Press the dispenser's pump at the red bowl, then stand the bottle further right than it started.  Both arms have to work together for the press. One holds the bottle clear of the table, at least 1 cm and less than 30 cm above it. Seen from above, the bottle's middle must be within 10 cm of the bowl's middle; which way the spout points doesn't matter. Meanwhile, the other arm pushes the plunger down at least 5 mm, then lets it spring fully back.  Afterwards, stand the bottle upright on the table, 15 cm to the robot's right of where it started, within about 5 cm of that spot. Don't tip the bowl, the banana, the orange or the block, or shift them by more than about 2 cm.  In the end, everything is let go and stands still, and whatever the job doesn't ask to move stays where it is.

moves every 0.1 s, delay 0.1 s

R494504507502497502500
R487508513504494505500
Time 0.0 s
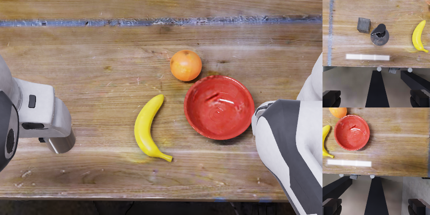C565 R560710332500600498600500503078e564621220 L436709331500600500600500502078e439621217

R475514520506491507500
R466520524506489509500
R461525526505489510500
R468524520504491508500
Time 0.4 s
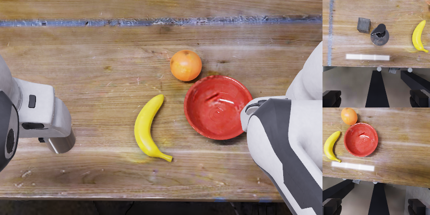C565 R552712338493600505599506512078e566619224 L436709331500600500600500502078e439621217

R468524519504490509500
R466522520505489509500
R465521519506489510500
R462522519507488510500
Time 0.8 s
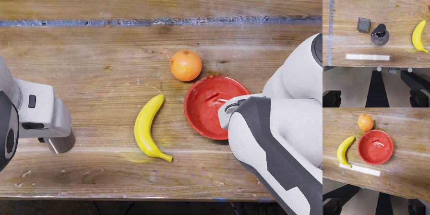C565 R542717343484598509597513522078e567617233 L436709331500600500600500502078e439621217

R459522520507487511500
R464521518506488509500
R463521518507488509500
R461521520508487510500
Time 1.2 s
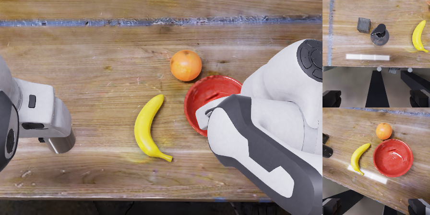C565 R530722347473595513592521534078e568615242 L436709331500600500600500502078e439621217

R465519518507488509500
R464520518507488509500
R462521519508487509500
R468519518507489507500
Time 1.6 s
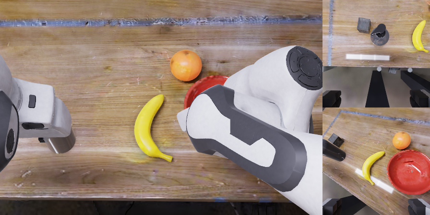C565 R519726351460590516584528547078e566615252 L436709331500600500600500502078e439621217

R466520518508488507500
R464521519509487508500
R471518517508489506500
R468520518509488507500
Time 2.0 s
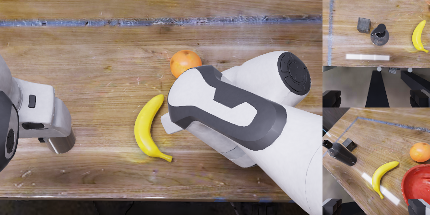C565 R509730354450585517574532559078e561615260 L436709331500600500600500502078e439621217

R464521518510487508500
R472517515508490506500
R469518514508488508500
R465519514509486510500
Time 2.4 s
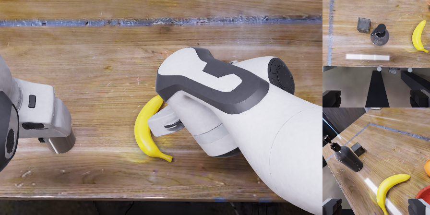C565 R500733357442579519565531569078e554617268 L436709331500600500600500502078e439621217

R460520514510484512500
R457521515511483512500
R457522514511483512500
R457523514512482513500
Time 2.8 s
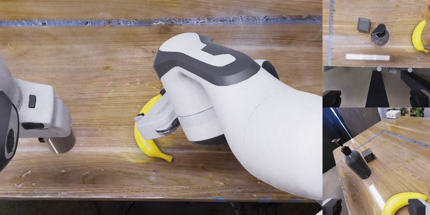C565 R489737359429569516549531582078e548620275 L436709331500600500600500502078e439621217

R460522513512483513500
R462522513512483514500
R465521512512483514500
R466521511512483514500
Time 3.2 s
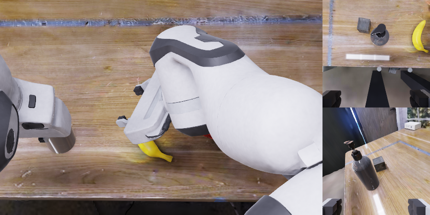C565 R478741361418557509529527592078e542624283 L436709331500600500600500502078e439621217

R468520510512484514500
R469520509512484515500
R470519508512484515500
R472519507512484515500
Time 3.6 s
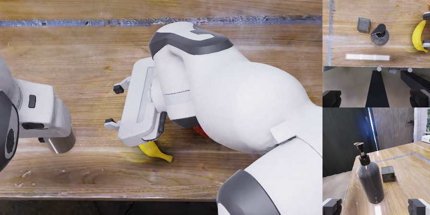C565 R469745362410544500509518598078e538630290 L436709331500600500600500502078e439621217

R480516507508489511500
R482515506508489510500
R484513504508489510500
R485512503508489510500
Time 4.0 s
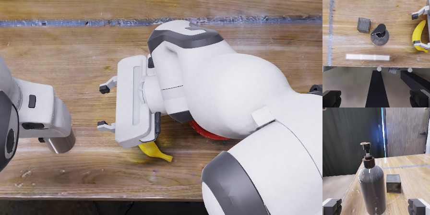C565 R463747363407535492496510599078e535635297 L436709331500600500600500502078e439621217

R487512502507489509500
R489512501506490508500
R490512500506490507500
R492511500504492505500
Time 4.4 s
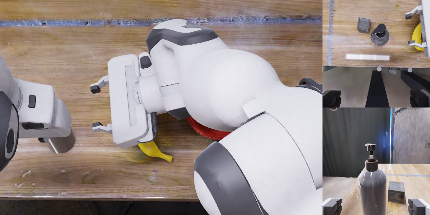C565 R460749363405528487487503599078e533639300 L436709331500600500600500502078e439621217

R493510500502494503500
R494508500501496501500
R495507499501497501500
R496506499501497501500
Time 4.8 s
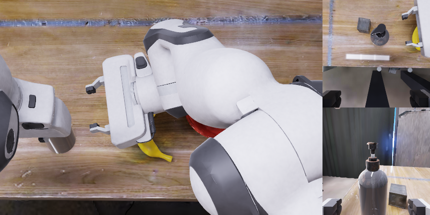C565 R458750363405526485484501599078e532641302 L436709331500600500600500502078e439621217

R497506499501497500500
R498506499
R499507499
R499507499
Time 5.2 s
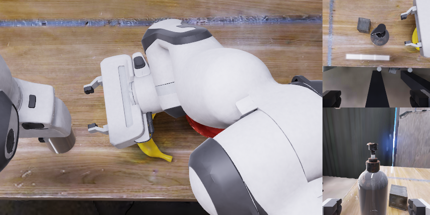C565 R457750363405526484484501599078e532641302 L436709331500600500600500502078e439621217

R499507499
R499507499
R500507499
R500506500
R500505501
R500503501
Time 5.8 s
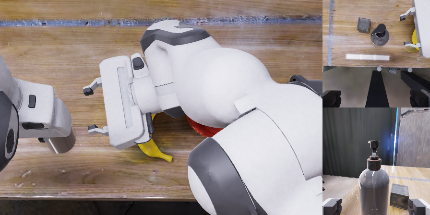C565 R457751363405527483483501598078e532642303 L436709331500600500600500502078e439621217

hold
hold
hold
R491505498
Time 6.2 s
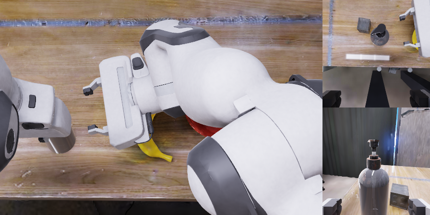C565 R457751363405527483482500598078e531643303 L436709331500600500600500502078e439621217

R481510495
R469514493
R464516493
R467515496
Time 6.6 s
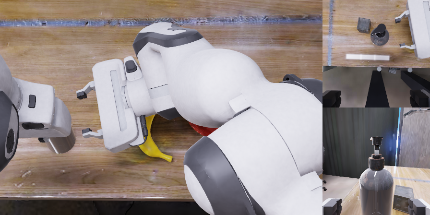C565 R451753360405525480479501598078e530645304 L436709331500600500600500502078e439621217

R469513498500503499500
R474510500501504499500
R477508502501504499500
R481507502501504499500
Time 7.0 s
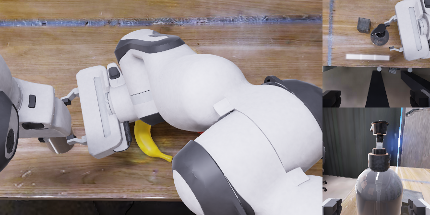C565 R444756358406525479479501598078e527648305 L436709331500600500600500502078e439621217

R484506502501504499500
R486506502500504499500
R486505502500504499500
R488505502500504499500
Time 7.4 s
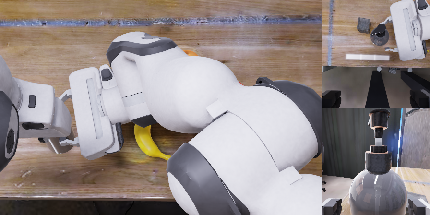C565 R441757358405525479478501598078e525649305 L436709331500600500600500502078e439621217

R488505502500504498500
R489505502501504498500
R490504502500504498500
R491503502500504499500
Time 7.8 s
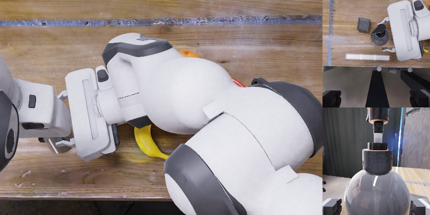C565 R438758358405525479478500598078e524650305 L436709331500600500600500502078e439621217

R493503502500504499500
R494503502500504499500
R495502502500504498500
R496502502500504498500
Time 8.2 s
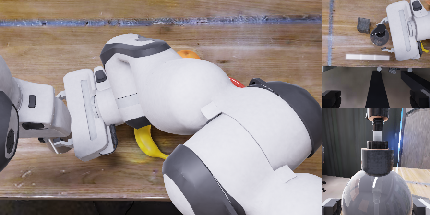C565 R438758358405525479478500598078e524651305 L436709331500600500600500502078e439621217

R496502502500504498500
R496502502500504499500
R496502502500504499500
R496502502500504499500
R496502502500504499500
R495501502500504499500
R496502501500503498500
R497501500
hold
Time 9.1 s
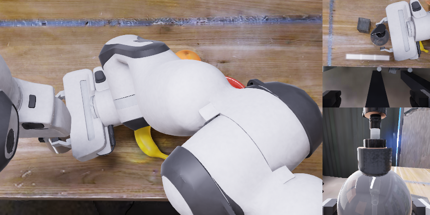C565 R437759358405525481481501598078e523651305 L436709331500600500600500502078e439621217

hold
hold
hold
hold
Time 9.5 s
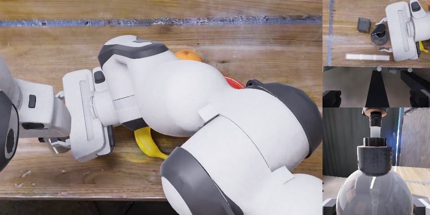C565 R436759358405526482481501598078e523651305 L436709331500600500600500502078e439621217

hold
R501499500500501500460 L500500500500500500460
R501499500500500500460 L500500500500500500460
R501499500500500500460 L500500500500500500460
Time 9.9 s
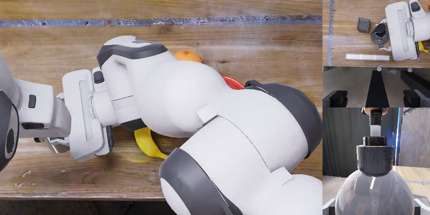C565 R436759358405526482482501598068e523651305 L436709331500600500600500502053e439621217

R501499500500500500460 L500500500500500500460
R501499500500500500460 L500500500500500500480
R501499500500500500460
hold
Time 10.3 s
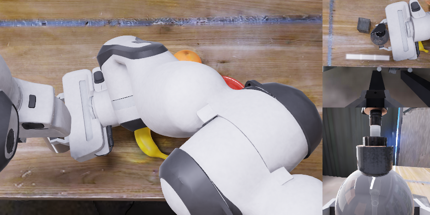C565 R436759359405526483482500598067e523650304 L436709331500600500600500502000e439621217

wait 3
R502491500500501500490 L507498503500498500500
R503483500500502500490 L514497507500496500500
R510470501500504500490 L526494513500493500500
R517460500500506500490 L537492518500490500500
R530459500499507500490 L544492521499488499500
R541461500498507499490 L547494524498487499500
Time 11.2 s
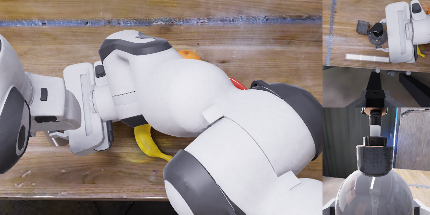C565 R438751361404526487486498599067e526646302 L444706334499600502600501509000e440621219

R541470498498506499490 L540496521498489499500
R546477499497506500490 L539497522497489499500
R548481498497506500490 L540497522497488498500
R542485497497505500490 L536498520498489498500
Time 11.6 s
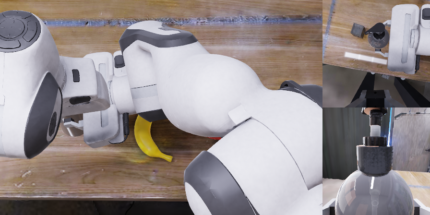C565 R450744364404527494493499600067e531638298 L454704340499600502598501520000e441619224

R544485497498505501490 L539498521498489498500
R546485496498505501490 L541498521498489499500
R542487495499504502490 L538498520498490499500
R545487496499504502490 L540498521498489498500
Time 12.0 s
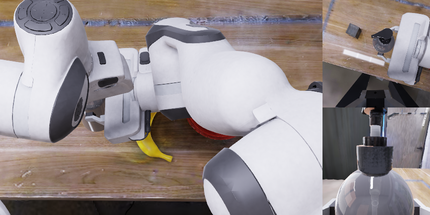C565 R462742366404528501501500600067e537634296 L465702345498600502596501529000e443617230

R547488496499504503490 L542498522497488498500
R542489495500502503490 L538499520497489498500
R544490495500502503490 L540500521497489498500
R546490495501502502490 L542500521497488498500
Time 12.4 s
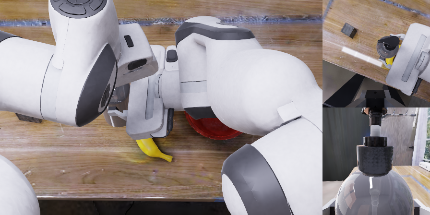C565 R472741368404528507507501600067e541631295 L473701349499600503593500538000e444616236

R541491493501501502490 L538501519497489498500
R543491494501501502490 L541501520497489498500
R545492494501501502490 L542501522497488499500
R540492493501501502490 L538501520497489499500
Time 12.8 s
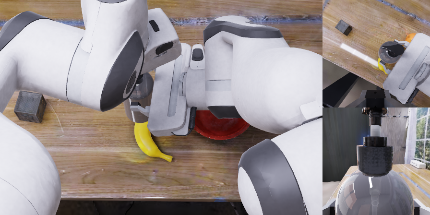C565 R486740371405528513514501599067e546629294 L485700355500600502588499548000e446615245

R543493494501501502490 L539502521497489499500
R544493494501501502490 L540503522497489500500
R539493493 L535503520497490501500
R542493493501498503490 L538505522497490501500
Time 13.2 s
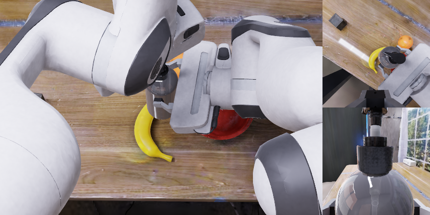C565 R499739373406528519519500598067e550628293 L496699360501600502582498557000e447615253

R543493494501497503490 L539506522497489501500
R539494494501496502490 L535506520497490501500
R539495494500496502490 L538507522497489501500
R535495494500496502490 L538508522497489501500
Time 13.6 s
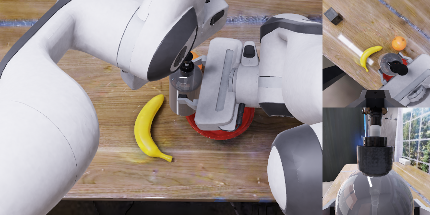C565 R511739375406528520520500598067e554628294 L506700364501600502576497565000e449616263

R530495493500496502490 L535508520497490502500
R523496493500496502490 L532510518497491502500
R517496493500495502490 L528510516497492502500
R512497492500495502490 L524510514498493501500
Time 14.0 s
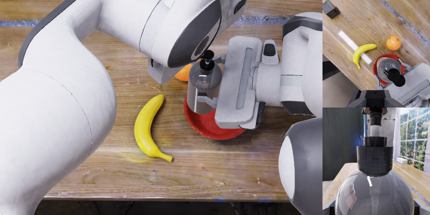C565 R519738376406528520521500598067e557628294 L515702369501600502570498571000e450618271

R509497493500495502490 L520509512498494501500
R508497493500495502490 L516507510498495501500
R505497493500495502490 L514507509498496502500
R503497493500495502490 L512507508498496502500
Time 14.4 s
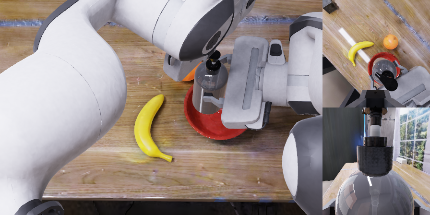C565 R521738375406527520521500598067e558627294 L520703372502600502567498574000e451620276

R502497494500495502490 L512507506498496502500
R501497494500495502490 L511508506498496502500
R502498495500497502490 L510507505498497502500
R501499496500497502490 L507506504498498502500
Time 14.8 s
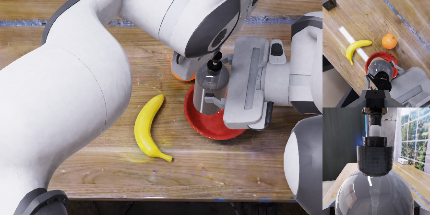C565 R522738375405527518519500598067e558627294 L522705373501600501565498576000e452621279

R501499496500497501490 L505504503
R501500496500497501490 L503503503
R501500496 L503502502
R501500496 L502502502
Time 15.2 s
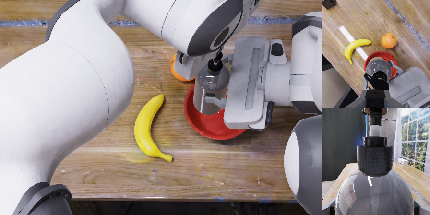C565 R522737375405527518519500598067e558627294 L523705373502600501564498577000e452622280

R501500496 L502503501
R501500496 L502503501
R501500497 L502503501
L502503501
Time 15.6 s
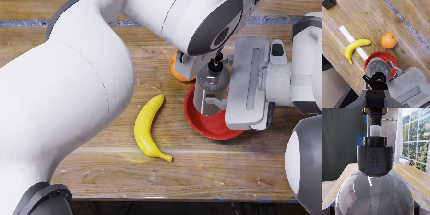C565 R522737374405526517517500598067e559627294 L523705373502600501564498577000e452622280

L502503501
L502503501
R498501500 L502503501
L502502501
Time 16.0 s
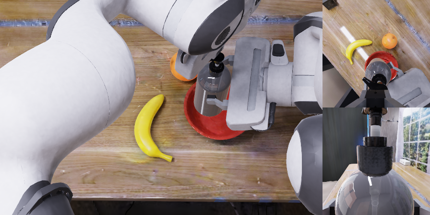C565 R522737374405526516516500599067e559628294 L523706373500600500564500577000e453622281

L501501501
hold
hold
hold
